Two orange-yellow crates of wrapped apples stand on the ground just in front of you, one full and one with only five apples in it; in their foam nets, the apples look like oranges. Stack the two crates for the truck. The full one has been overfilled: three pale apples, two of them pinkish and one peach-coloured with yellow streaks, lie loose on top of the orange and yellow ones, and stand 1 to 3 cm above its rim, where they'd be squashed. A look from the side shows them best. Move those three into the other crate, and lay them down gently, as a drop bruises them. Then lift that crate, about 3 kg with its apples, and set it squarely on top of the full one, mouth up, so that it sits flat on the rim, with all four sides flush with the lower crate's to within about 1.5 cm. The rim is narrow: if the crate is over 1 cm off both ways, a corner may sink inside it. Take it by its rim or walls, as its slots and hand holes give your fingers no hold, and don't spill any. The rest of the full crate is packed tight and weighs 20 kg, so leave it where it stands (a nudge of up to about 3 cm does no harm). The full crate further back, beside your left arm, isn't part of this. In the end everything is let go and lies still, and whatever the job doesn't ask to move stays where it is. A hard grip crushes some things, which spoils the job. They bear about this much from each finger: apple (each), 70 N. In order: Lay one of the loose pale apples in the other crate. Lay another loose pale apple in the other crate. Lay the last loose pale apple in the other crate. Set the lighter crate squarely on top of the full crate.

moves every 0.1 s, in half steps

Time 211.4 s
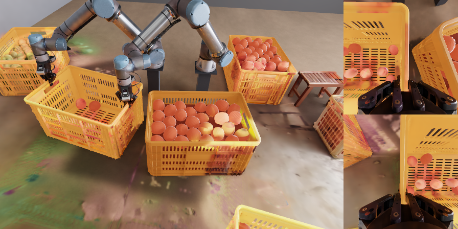C544 R305727544497599489594500467013 L442727495500600500594500467018

R500496500 L502500500500500500478
R500496498 L502500502500500502486
R500496498 L502500502500500500486
R500496498 L502500502500500500486
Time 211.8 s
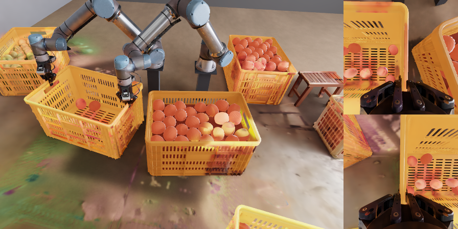C544 R305727544497599489594499467013 L443727495500600500594500467014

R500496498
R500496498
R500496498
R500496498
R500490498 L502494502
R500484498 L502488502
R500476498 L500480502
R498466498 L500470500
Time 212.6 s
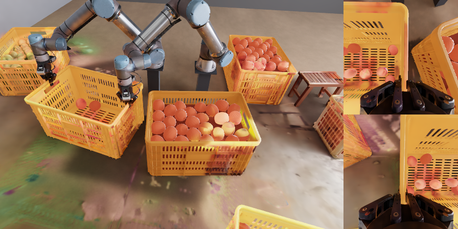C544 R305727544497599489594499467013 L443726496501600500594499467014

R496450498 L496454498
R494436496 L494440496
R492414492 L492418492
R493396490 L493400490
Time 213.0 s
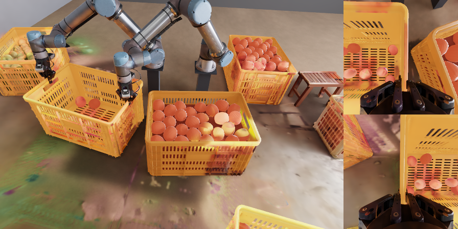C544 R305721544498599489594499467013 L443721495501600500594499467014

R491368485 L491370485
R491344481 L491348481
R491320479 L491322479
R491300479 L491304479
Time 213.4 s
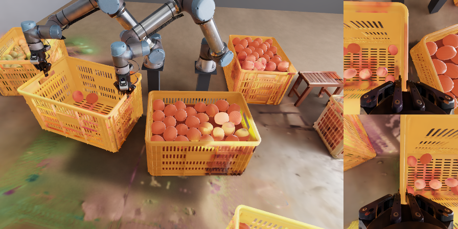C544 R304705542498599489594499467013 L442704494501600501594499467014

R493286484 L493290484
R495278488 L497280488
R496272492 L498276492
R498270496 L500274494
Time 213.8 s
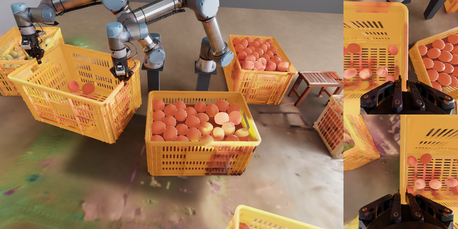C544 R304680540498599489595499467013 L441680492501600500594499467014

R502270496 L504272496
R504268496 L508272496
R527276489 L532278496
R547282481500498504490 L554286495500496502490
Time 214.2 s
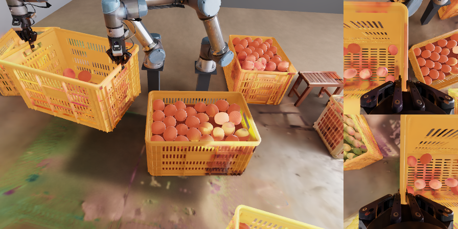C544 R304654540498599489595498467013 L442654492501600501594499467014

R588312467500496504490 L599316493500494502490
R623340455500492504490 L637344490500492502490
R653384444500490502490 L671388489498490502490
R676420438500490502490 L693424489498490502490
